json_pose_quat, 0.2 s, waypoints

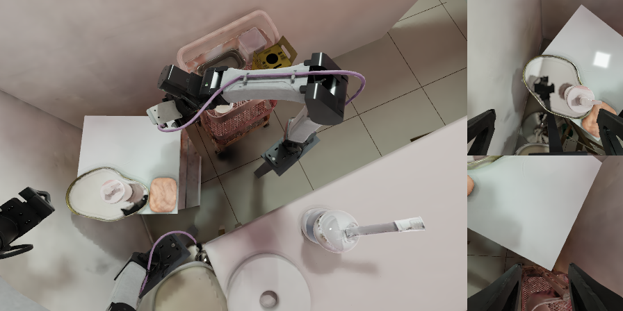R 301 -34 273, 32 51 -80, 95 -20 26, 42. L 272 349 422, 45 -3 -89, -3 -100 1, 89. Camera 2 -3 969, 12 -14 -98, -65 -76 3
{"right": {"position": [0.301, -0.034, 0.273], "rotation": [0.088, -0.711, -0.628, -0.304], "gripper": 0.042}, "left": {"position": [0.272, 0.349, 0.422], "rotation": [0.010, 0.973, -0.014, 0.232], "gripper": 0.089}}

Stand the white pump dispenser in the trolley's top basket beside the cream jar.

{"right": {"position": [0.299, 0.003, 0.278], "rotation": [0.118, -0.721, -0.609, -0.309]}, "left": {"gripper": 0.090}}
